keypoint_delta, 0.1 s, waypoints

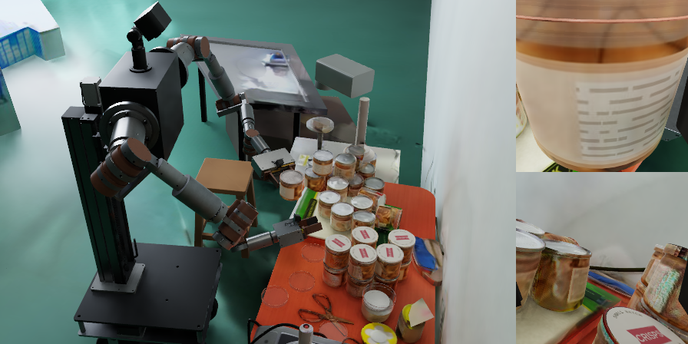R 202 1203 1439, 95 -23 20, 9 -40 -91, 71. L 103 1134 1602, 45 18 -88, -89 -1 -46, 71. Camera 1330, 0 56 83, 100 0 0

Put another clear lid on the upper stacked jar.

R484518504508507491505528474 L502497500512500506489498494
